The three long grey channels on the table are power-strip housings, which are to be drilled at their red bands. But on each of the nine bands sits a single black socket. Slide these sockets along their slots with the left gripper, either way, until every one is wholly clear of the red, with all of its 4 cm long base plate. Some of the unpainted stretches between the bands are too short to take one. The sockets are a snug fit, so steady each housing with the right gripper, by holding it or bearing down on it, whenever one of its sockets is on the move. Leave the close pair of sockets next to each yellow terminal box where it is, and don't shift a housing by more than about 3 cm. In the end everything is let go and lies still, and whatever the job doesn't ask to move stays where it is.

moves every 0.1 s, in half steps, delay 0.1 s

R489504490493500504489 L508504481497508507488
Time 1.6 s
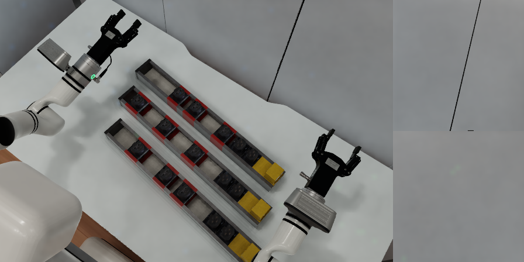C565 R587693333556489582583516446064e519660243 L459686415563476574569476432063e400664321

R480506479486500508489 L515510463494516513488
R477498458478500518493e632412409 L521530429488522523492
R476496440471502522500e617404407 L525538413484526528500
R459504431463502527500e594400411 L522540405481526530500
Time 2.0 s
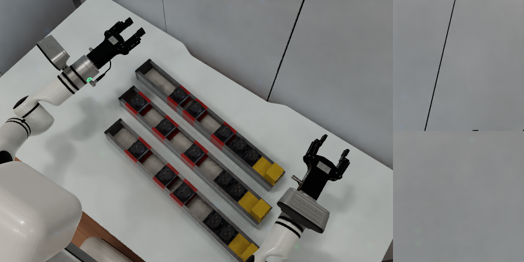C565 R581696331556501583582515445053e534652235 L465686406576486564561478424052e398671307

R452508428459502529500e574402425 L523540402477526532500
R452512428459502529500 L517540404476522533500
R457514432462502525500 L518540405477518535500e419496467
R459516439463502524500 L519540407477514535500e415490483
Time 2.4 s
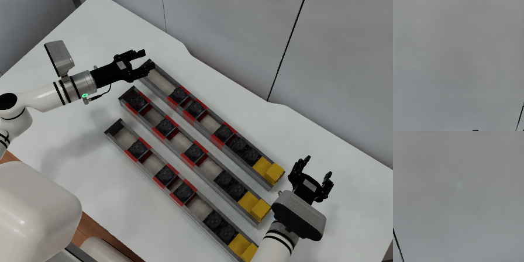C565 R571700318553534577578514440053e547634223 L473692385587513547549474417052e388673295

R453516444463500524500 L514540410478510537500
R453516444463500524500 L516540414480508537500
R454516446463500524500 L525538406480508537500e506502499
R454518446465502523500 L531538404479502538500e537508496
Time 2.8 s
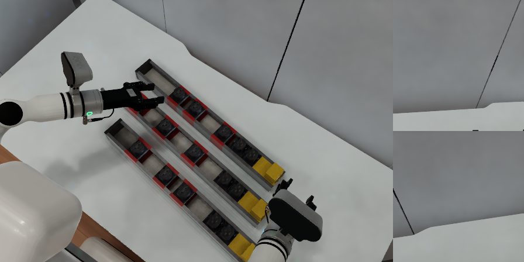C565 R560705305544563564576511436053e551619223 L478701365583542535550469419052e379672293

R452520447465502523500 L534534405482500541500
R449524449463500524500 L539532402482498541500
R450522451465500523500 L543532400482496544500e567496574
R450522451465500523500 L540532404488496547500e591480602
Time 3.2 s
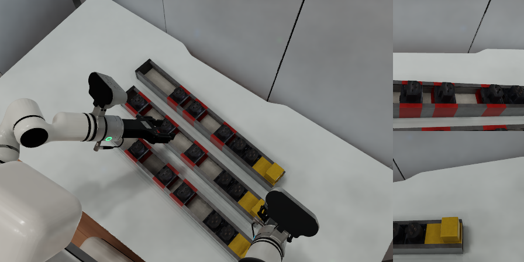C565 R549711293532585543574506433053e552606229 L484710344566571527561471426052e390673296

R449524449463500524500 L539530409495498550500
R455522459468502521500 L539526416498500548500
R457520467473502521500 L541520417499500545500e653418569
R464516475479500515500 L535512437502502534500e623420543
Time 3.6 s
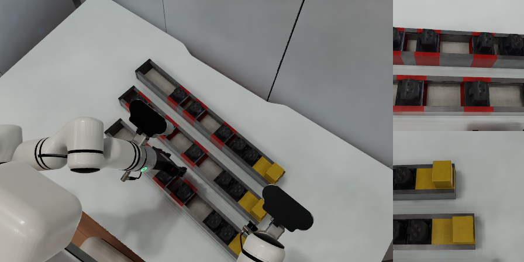C565 R539717281517597519573501432053e549597237 L490719325535591522573488433052e412666312

R473510486487502510500 L527502463505506525500
R485506495494500506500 L513500483503504512500
R495502499e494492510 L509496488
Re495492508 Le506492506
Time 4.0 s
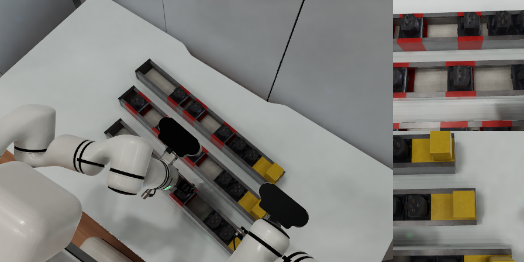C565 R535719278510599510573500431053e547595242 L494720318522595523573500431052e428655316

R499498505
R498500504
hold
hold
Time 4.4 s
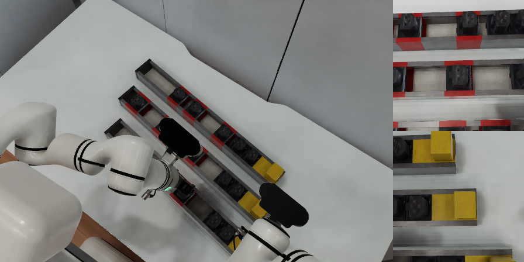C565 R535719278510599511573500431053e547595242 L494720318522595523573500431052e429655317

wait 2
R502516487 L499520487499498503500
R503534475497500502500 L497538476498498504500
R501554474495500503500 L500538477
R498560492 L501530490
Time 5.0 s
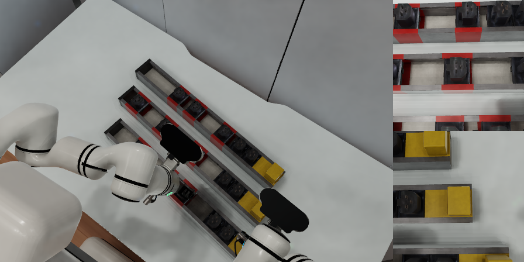C565 R536723276510599510573499431053e548598242 L494725315520595523573500432052e429655317

R492556495 L501530497e500488516
R491550493 L498534497e501488518
R495528496499498503465 L501526506
R495510496499498503465 L499522503
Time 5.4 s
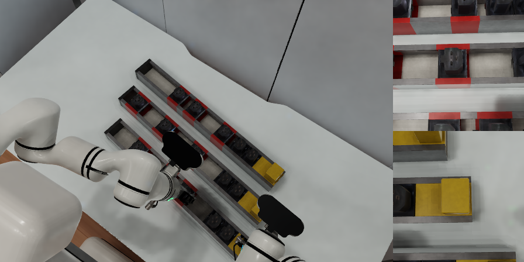C565 R536733276510599510573499432048e548606243 L494731314520595522573500432052e429653318

R499502498500500500476 L497516499500500500478
R500500500500502500488 L498508497498500501478e509480518
R500500500500500500487 L509504488498500501486e523470514
R500500500500500500488 L525496487
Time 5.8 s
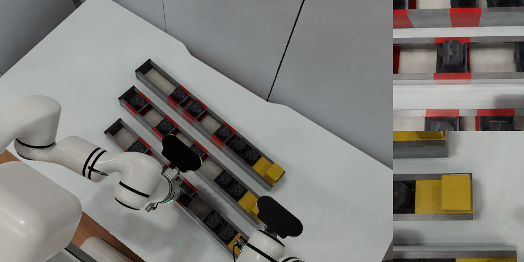C565 R535733275509599509573500432032e548607243 L493734314520596521573500432032e431652319

L550496459
L575496430
L563494434499506494500
L539490460500506496500
